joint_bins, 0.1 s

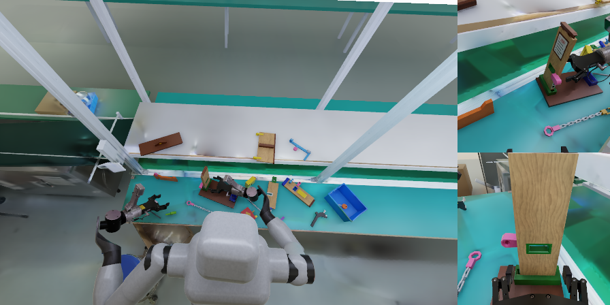R joints 14 17 -38 -83 13 6 37, 410 110 86, 29 92 -27, 95 -30 0, 69. L joints 53 39 -51 -117 -31 31 -63, 268 364 164, 56 -55 -62, -58 -80 18, 69. Camera 12 8 1196, 49 1 -87, 6 -100 2

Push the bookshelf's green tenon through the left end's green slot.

128 128 128 127 128 128 128 253 128 128 128 128 128 128 128 250
